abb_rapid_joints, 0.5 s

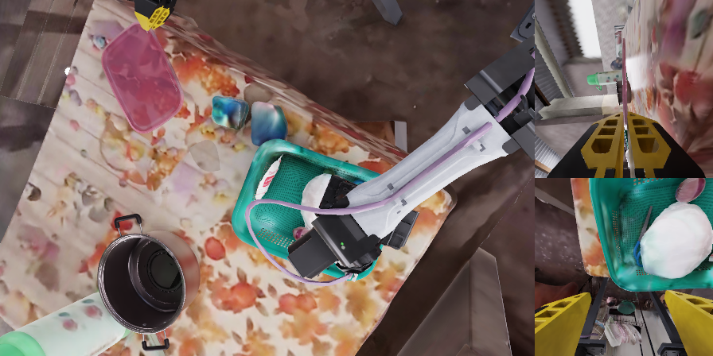R joints 161 119 106 -73 0 -29, -392 -91 -88, -6 1 -100, -16 99 2, 93. L joints 121 127 40 79 -63 84, -332 493 -127, -100 -7 -7, 7 -1 -100, 2. Camera -211 -134 696, -28 27 -92, 47 -80 -38
T_ROB_R: MoveAbsJ [160.5,119.5,105.5,-72.8,-0.3,-28.8], vmax, fine, tool0;
T_ROB_R: g_MoveTo 92.9;
T_ROB_L: MoveAbsJ [121.2,126.6,39.7,78.7,-62.8,83.7], vmax, fine, tool0;
T_ROB_L: g_MoveTo 2.3;

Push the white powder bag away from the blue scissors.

T_ROB_R: MoveAbsJ [160.8,120.3,104.3,-69.4,-0.8,-32.0], vmax, fine, tool0;
T_ROB_R: g_MoveTo 71.9;
T_ROB_L: g_MoveTo 0.0;
